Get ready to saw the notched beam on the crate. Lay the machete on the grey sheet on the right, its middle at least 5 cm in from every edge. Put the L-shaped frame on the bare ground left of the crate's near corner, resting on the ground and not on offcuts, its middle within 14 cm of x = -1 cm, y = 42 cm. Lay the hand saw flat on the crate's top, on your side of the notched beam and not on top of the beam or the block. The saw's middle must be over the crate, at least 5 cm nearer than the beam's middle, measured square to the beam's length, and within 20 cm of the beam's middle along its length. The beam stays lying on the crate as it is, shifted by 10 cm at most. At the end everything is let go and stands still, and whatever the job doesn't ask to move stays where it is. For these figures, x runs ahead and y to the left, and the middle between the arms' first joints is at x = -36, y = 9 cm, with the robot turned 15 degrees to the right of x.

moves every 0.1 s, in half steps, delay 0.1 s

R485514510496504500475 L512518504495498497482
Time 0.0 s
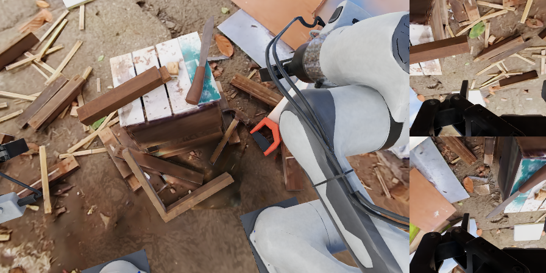C571 R540642344482587546406499466087e574602197 L391643292485587547406502466087e453603154

R472528523492508498475 L524536506491496495482
R448550542484516496478 L543564512483492493485
R425566559480522496488 L559584518478490490494
R407580575473528495500 L574602524474486486500
R398588588471530496500 L581614527470484484500
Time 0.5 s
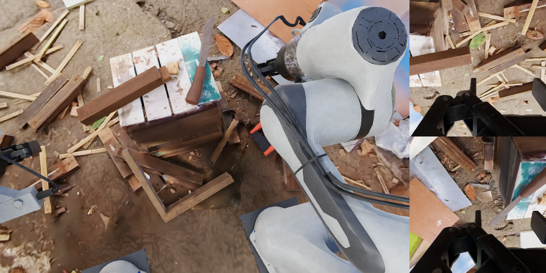C571 R534650347487590541404498473062e571595205 L397652293486591539407501463069e452600157

R392590599469532495500 L584622529468484483500
R391592605466534495500 L584624529468484483500
R392592608466534495500 L581626530468482483500
R391592609466534495500 L580628529468482483500
R393594610466534495500 L577632526468482483500
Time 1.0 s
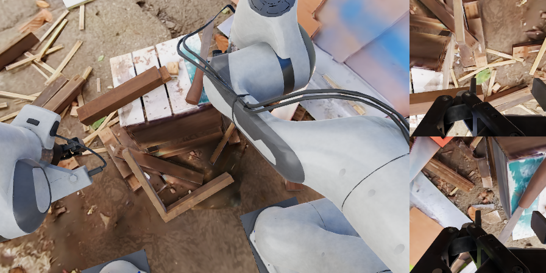C571 R516667360497597525400499492062e558578234 L412674295492598518411501455069e449588170

R395594607467534494500 L577634521468482483500
R406586599468532492500 L573636517474486486500
R414576592472530494500 L572636514480490487500
R431558578476526494500 L569638507487492491500
R446544566480522494500 L568640500490494493500
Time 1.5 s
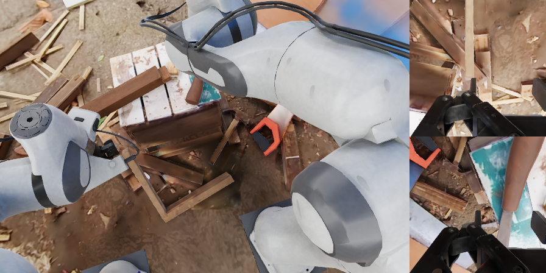C571 R497685374502600507401501511062e547576269 L425699296499600499415499448069e443577193

R466522546488514493500 L563642488492496494500
R482504529494508494500 L561642483493496492500
R491492516497504496500 L555644477493496492500
R496486507 L554644475495496493500
R499486502 L554646472494496494500
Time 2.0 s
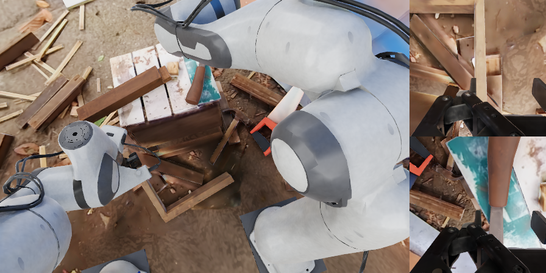C571 R492690381503600500401503516062e544580283 L436727292503600493415499447069e437575221

R500488500 L555646470492496494500
R502492501 L551634473492496494500
R502494501 L546624477494498494500
L540600490496498495500
L533582497
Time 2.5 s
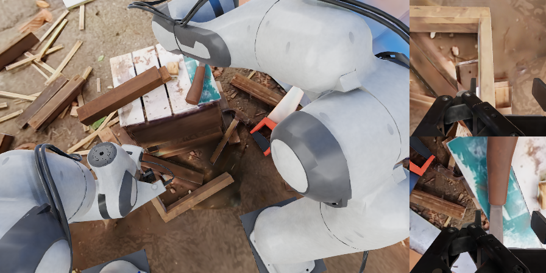C571 R492689381505600500402505518062e544580283 L444750284506599488415499447069e433582248

L521552507
L511530513
L504514514
L501504514
L501500514
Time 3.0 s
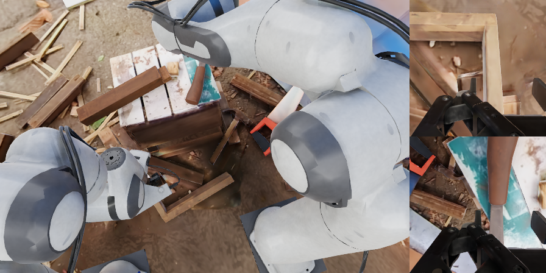C571 R492689381505600500402505518062e544580283 L446757283508599486415499447069e432588259

L501498514
L501500510
L502500505
hold
hold
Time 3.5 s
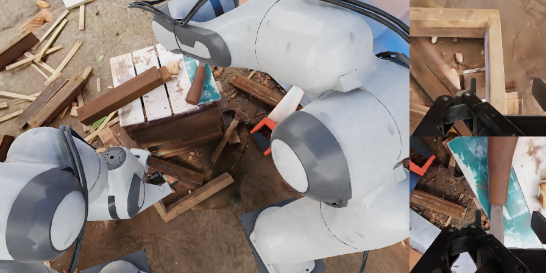C571 R492689381505600500402505518062e544580284 L446757285507599488416500446069e433588259

hold
hold
R500532500 L506524492507500504500
R501562498 L512546486516498509500
R500564500 L513548480513500509500
R499578502 L514562469510500510500
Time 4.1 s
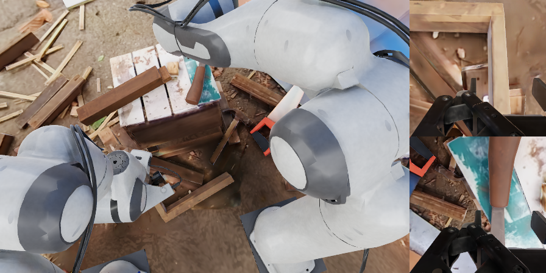C571 R492692381505600499402505517062e544581285 L447759285505600494416501446069e435591263

R499580502 L510566473510498510500
R501562503 L501554482510496507500
R501558503 L498556487506496506500
R503552504 L493554496
R504548505 L492552502
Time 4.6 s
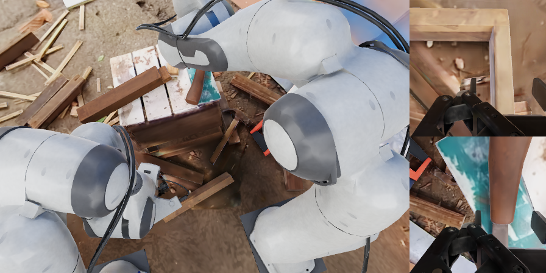C571 R492706380505600498402505517062e542583291 L450770281501600500415501447069e442604275

R504538505 L494542503
R506524506 L496536503
R506512506 L496530503
R506504506 L494526503
R504502505 L494524503
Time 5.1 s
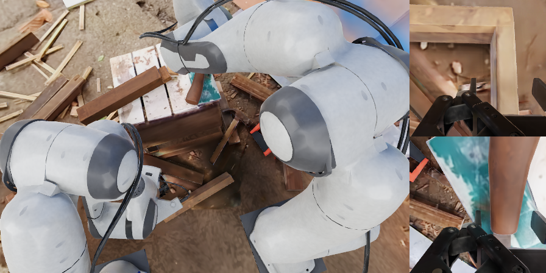C571 R492710380505600497402505517062e542585293 L450777281501600500416501446069e443612281

R504502505 L494524503
R504502505 L495522502
R505502503 L495522502
L495516502
L495510502
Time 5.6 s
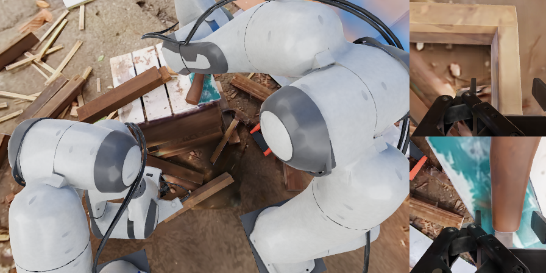C571 R492711381504600499402504518062e542585293 L450781281501600500416501445069e443616283

L495504502
L495500502
L495498502
L495498502
L495498502
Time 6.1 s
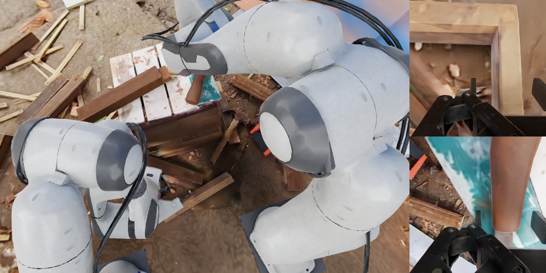C571 R492711381504600500402504518062e542584293 L450781281501600500416501445069e443617284

hold
hold
hold
hold
hold
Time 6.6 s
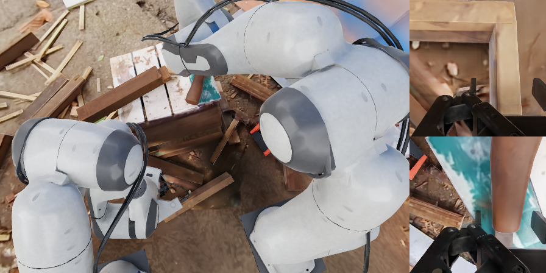C571 R492711381504600500402504517062e542584293 L449781281500600500416500446069e443617284

R501498498500498500460 L503498499500500500460
R500498500500498500460 L503498499498500499460
R498500499500498500460 L503498499498500499460
R498504499498498499460 L503498499498500499460
R496506500498498499460 L503498499498500499460
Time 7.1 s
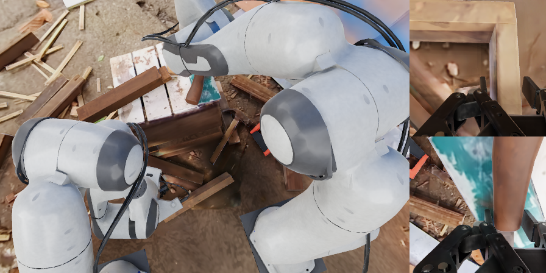C571 R493710381505600500402505517036e542584292 L449781281500600500416500446044e443617284

R497506501497498501468 L501498498498500499460
R497506501497500501468 L501498498500500500470
R497506501497500501468 L500498500500498500473
R497506501 L500498500500498500473
R497506501 L500498500500498500473
R497506501
R497506501
R497506501
R497506501
R497506501
R497506501
R497506501
R497506501
R497506501
R497506501
R497506501
R497506501
R497482501 L495476502496500498490
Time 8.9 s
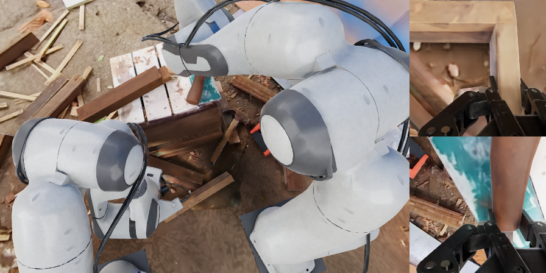C571 R493710381505600500402505517032e542584292 L450781281500600500416500446027e443616283

R497460501 L491454504493502496490
R503420499 L486416506489504494490
R508384502 L482382508488508493490
R546366500504492502490 L470352502485512490490
R583362497506486501490 L455334494484516487490
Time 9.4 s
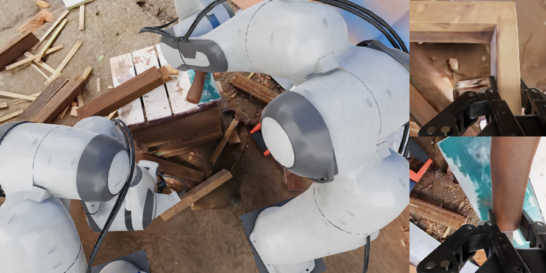C571 R494705380506600497402506517032e543583290 L448773283502600493418498443027e439605276

R626396490508484502490 L421348473481520485490
R653434482508482502490 L387372453480522487490
R665468473506480501490 L362416432482522488490
R664488470506480501490 L354454421483522489490
R656496472510480503490 L358480417483522489490
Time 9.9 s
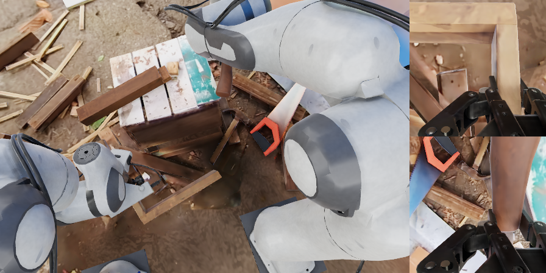C571 R520695379507600497400507506032e549578278 L429750276512597478416498446026e424583249

R649500476512480504490 L362496419482524488490
R647506477512478504490 L365502423482522488490
R646508478512478504490 L362504428482522488490
R644516482512478502490 L357506432481522485490
R642522485512478502490 L353508435481522485490
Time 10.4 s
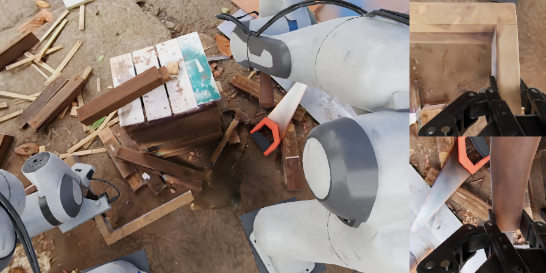C571 R546701374506600497400506495032e554576274 L407748262516593467413497450026e416581242

R641528487513478500490 L353528432479522484490
R640534489513478500490 L354544429475522482490
R640540493513478498490 L367580431477522483490
R641546496513478498490 L379608433480520487490
R640548501511478497490 L405642440485518490490
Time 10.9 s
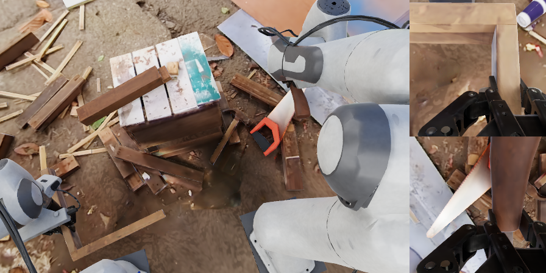C571 R572712370505600500402505483032e558577275 L383751250521588457412498453026e403587245

R642550502511478497490 L425664449490518490490
R641550503511478497490 L447668460495518493490
R640550505510478499490 L462664466497518494490
R642550506510478499490 L470640470497518494490
R646550511510478499490 L475616475498518495490
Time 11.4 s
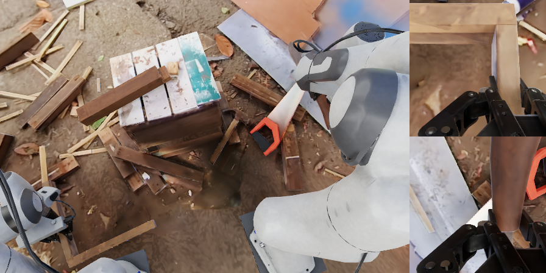C571 R598725365505600502405505471032e565580285 L374775243523585453411498454026e387606258

R651550515511478497490 L476580481500518496490
R652550518511480497490 L479550484500516496490
R652552518511480497490 L483528484500516496490
R650552521511478497490 L485518485500514496490
R650556521511478497490 L486514483500514496490
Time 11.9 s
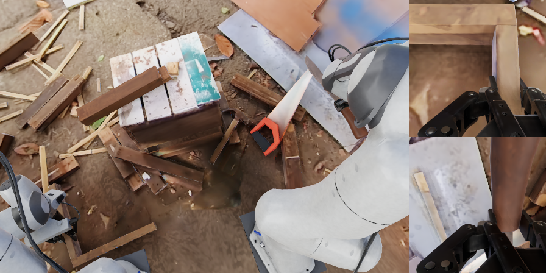C571 R626739361504600504409505458032e578590297 L372785243523585452411498455026e382618264

R650558521511478497490 L490514481500514496490
R640572523511480497490 L492512482500512496490
R629586526512482495490 L496512486502510496490
R602608530512486495490 L497508494
R578624533509492496490 L498504499
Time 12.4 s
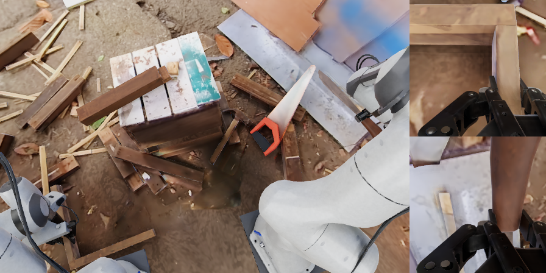C571 R649756358503600505415506447032e595604304 L371787240521584450408500461026e381619264

R551624536509496496490
R536616540509498496490 L500498504
R528590540511498497490 L501498503
R528564538511498497490
R531526535512500495490 L502496501
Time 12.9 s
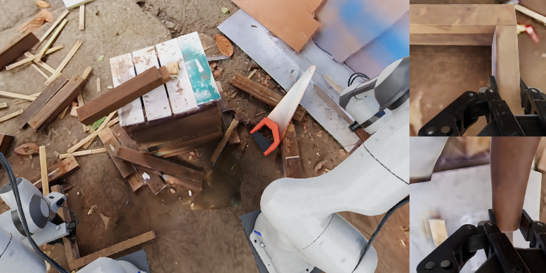C571 R651781358502600505416504446032e605621311 L370787240521584451408500461026e380619264

R532498533510500494490 L502496501
R530480532510500494490 L502496501
R527472530509500496490 L502496501
R524470527509500496490 L502496501
R521472525509500496490 L502496501
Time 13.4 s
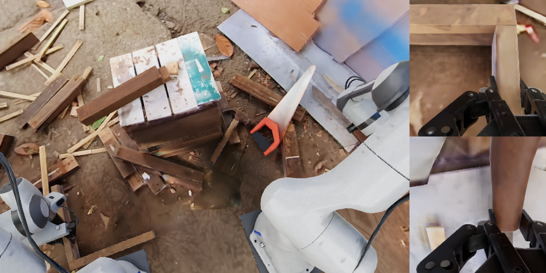C571 R653784360503600506416506446032e607626312 L370787240521584451408500461026e380619264

R517474518506500497490 L502496501
R510480510 L502496501
R503484504 L502496501
R498490499 L502496501
R495494497 L502496501
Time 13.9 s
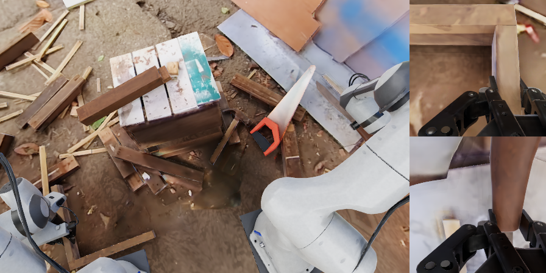C571 R656781362505599509416509446032e607625311 L370787240521584451408500461026e380619264

R494498494 L503498499
R492500494 L503498499
R495500493 L504498497
R496498495 L504498497
R497498496 L504498497
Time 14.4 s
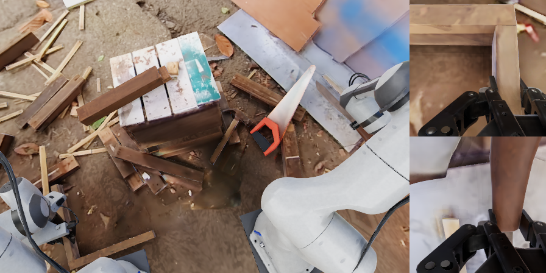C571 R655781362504599509416509446032e607625311 L370787240521585451408500462026e380619264

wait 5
R502506501 L500506500
R502512501 L500512500
R502516501 L500516500
R502522501 L500522500
R502528501 L500528500
R502532501 L499532502
